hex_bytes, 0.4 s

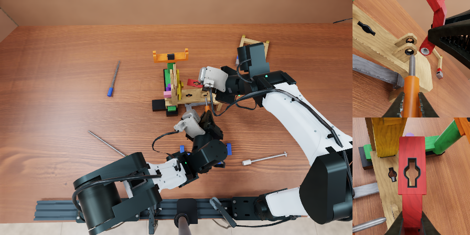R 106 641 313, -57 76 32, 20 -24 95, 13. L 102 675 231, 21 28 94, 69 -72 6, 13. Camera 787, 0 95 31, 100 0 0

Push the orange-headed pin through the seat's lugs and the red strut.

800800800800800800FE77FF805801800800800FE5
